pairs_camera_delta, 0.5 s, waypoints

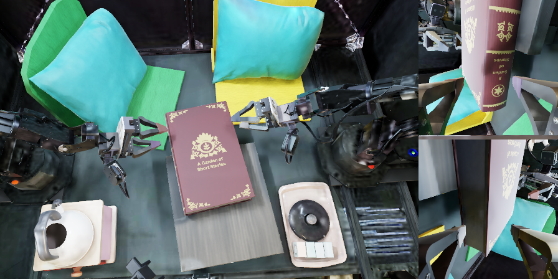R 81 -45 728, -89 24 38, -43 -21 -88, 60. L -129 -6 712, 89 -1 45, -39 50 77, 60. Camera 793, 0 -39 -92

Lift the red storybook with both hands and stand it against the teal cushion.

R: position x=-1 y=+7 z=+20 rotation rx=-5.4 ry=-3.6 rz=-3.3 | L: position x=+10 y=+5 z=+10 rotation rx=+5.4 ry=+0.9 rz=+0.3
